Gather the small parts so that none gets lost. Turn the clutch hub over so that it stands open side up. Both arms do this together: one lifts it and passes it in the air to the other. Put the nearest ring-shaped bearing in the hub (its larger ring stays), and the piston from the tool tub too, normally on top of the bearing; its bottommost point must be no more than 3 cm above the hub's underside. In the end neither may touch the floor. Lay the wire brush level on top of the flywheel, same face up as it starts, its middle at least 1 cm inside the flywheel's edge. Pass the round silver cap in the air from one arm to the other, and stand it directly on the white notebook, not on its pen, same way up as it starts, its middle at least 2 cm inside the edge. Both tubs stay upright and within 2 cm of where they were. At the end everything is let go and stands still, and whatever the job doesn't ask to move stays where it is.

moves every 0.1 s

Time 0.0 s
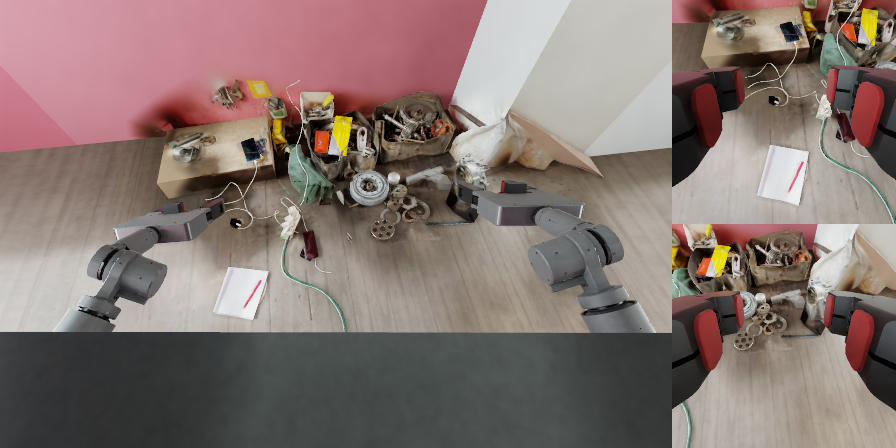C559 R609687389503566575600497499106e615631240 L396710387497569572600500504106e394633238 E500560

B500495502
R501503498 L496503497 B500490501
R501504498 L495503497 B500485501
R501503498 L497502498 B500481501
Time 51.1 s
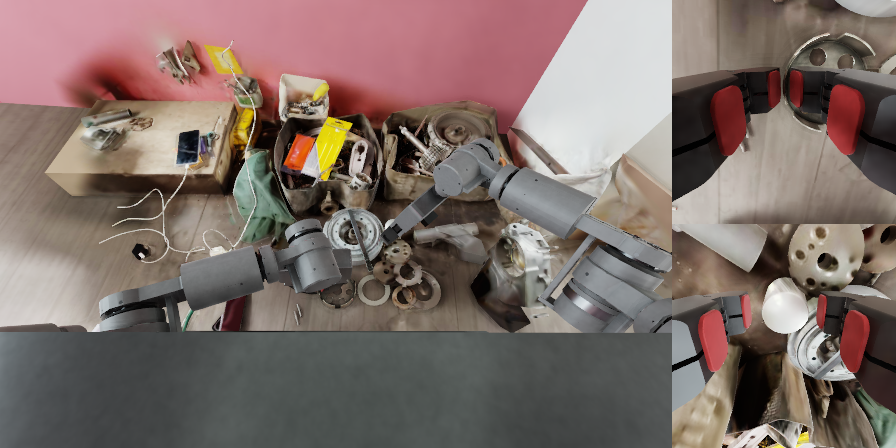C559 R551721377483596520424500435079e602600295 L489730332501599513600499499036e430613282 E500560

R498505501500500500468 L499481500500500500528
R500500500 L500500500 B500500500
R500500500 L500500500500500500515
R500502500500500500511 L500496499
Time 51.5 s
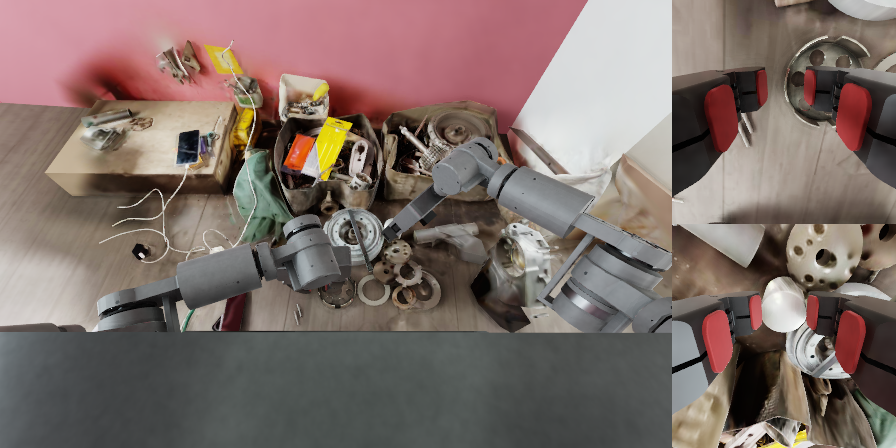C559 R551721378482596520425500434064e601600295 L488727332501599513600499499045e429613282 E500560

R500501500500500500507 L500498500
L500500500500500500514
hold
hold
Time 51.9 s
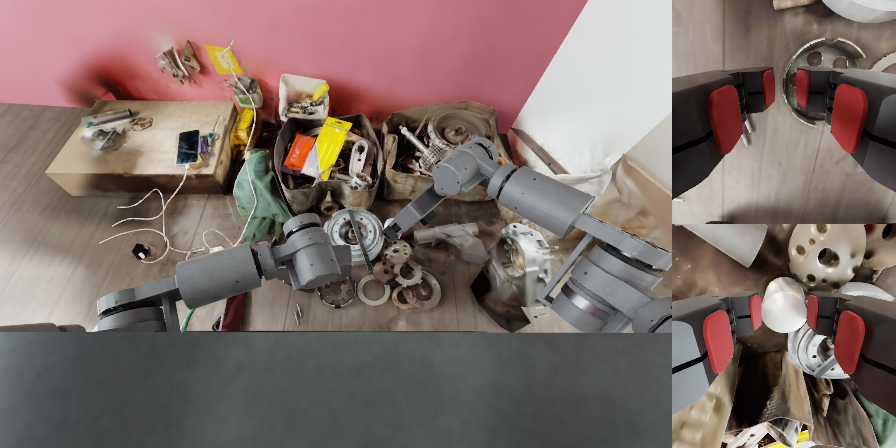C559 R551721378482596520424500435066e601600295 L489726332501599513600499499045e429613282 E500560

L500501500500500500514
L500501500500500500507
hold
L500500500500500500511
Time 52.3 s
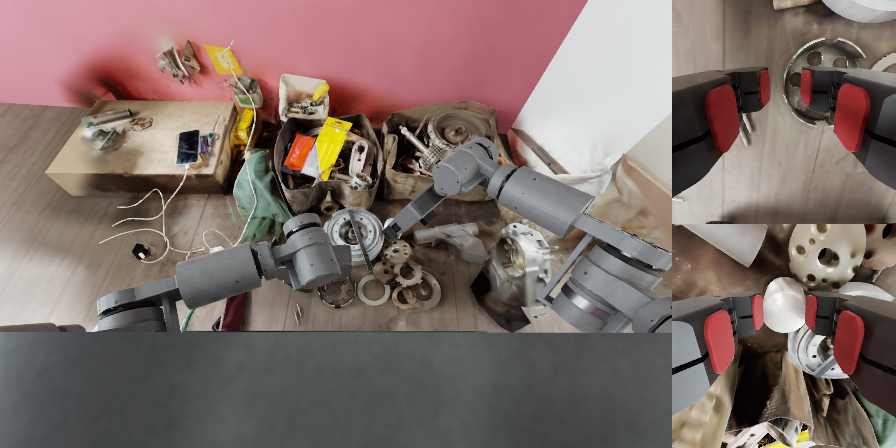C559 R551721378482596520424500435061e601600295 L489726332501599513600499499052e429613282 E500560

L500500500500500500511
R500501500500500500505
L500501500500500500506
L500501500500500500514
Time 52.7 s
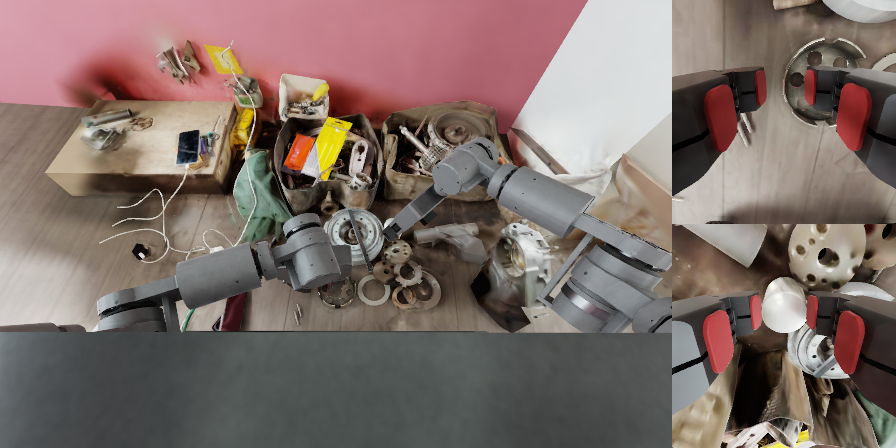C559 R551721378482596520424500435063e601600295 L489726332501599513600499499055e429613282 E500560

hold
hold
L500500500500500500513
hold
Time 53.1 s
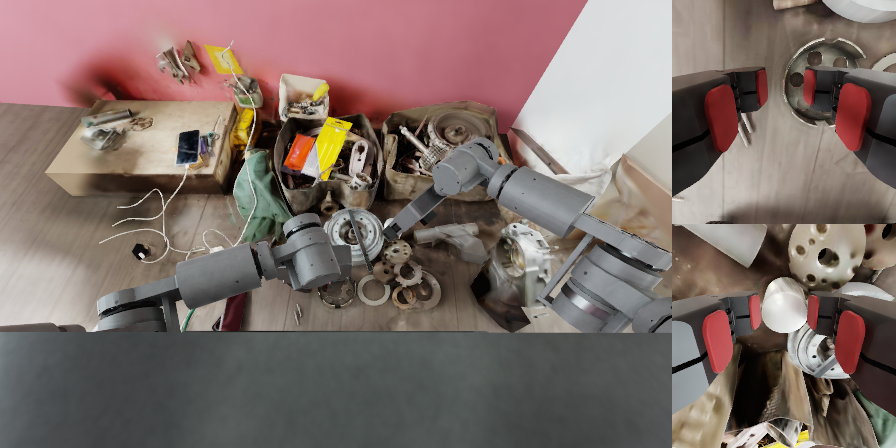C559 R551721378482596520424500435067e601600295 L489726333501599513600499499054e429613282 E500560

hold
L500501500500500500513
hold
R500500500500500500505
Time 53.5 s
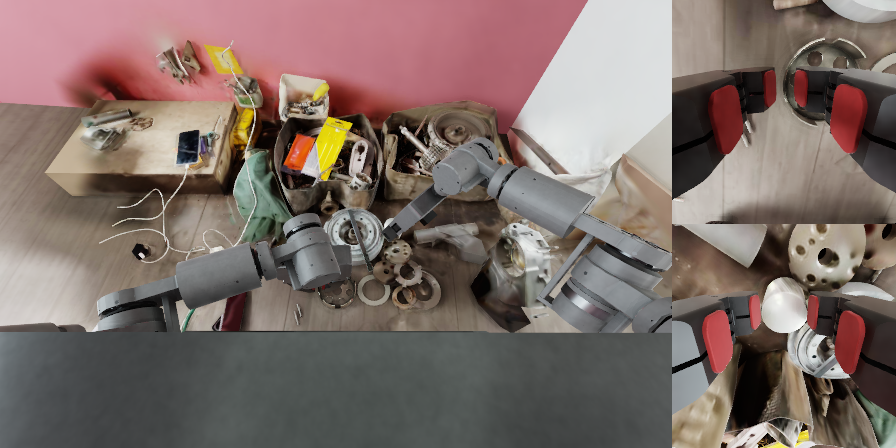C559 R551721378482596520424500435067e601600295 L489726333501599513600499499045e429613282 E500560

L499500500500500500513
hold
hold
L500501500500500500513
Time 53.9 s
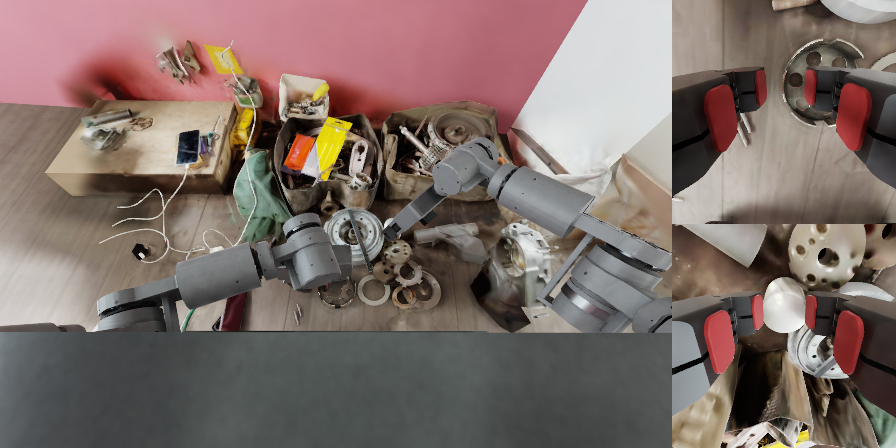C559 R551721378482596520424500435063e601600295 L489726333502599513600499499056e429613282 E500560

R499501500500500500508
hold
L500500500500500500514
L500500500500500500505
